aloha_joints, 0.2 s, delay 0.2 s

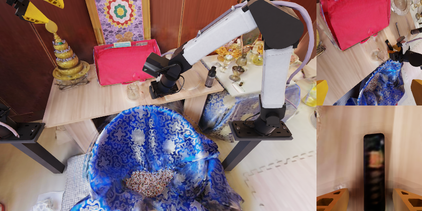R joints 70 113 68 -25 19 45, 192 -91 14, 41 19 -89, 37 -93 -3, 46. L joints -37 77 98 -75 15 -34, 221 249 337, 32 -55 -77, -22 -84 50, 90. Camera -315 -68 500, 67 -2 -75, -2 -100 1
[-0.641, 1.335, 1.714, -1.308, 0.256, -0.588, 0.96, 1.221, 1.972, 1.183, -0.435, 0.339, 0.785, 0.49]

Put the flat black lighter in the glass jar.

[-0.641, 1.335, 1.714, -1.308, 0.256, -0.588, 0.97, 1.221, 1.972, 1.183, -0.436, 0.340, 0.785, 0.01]
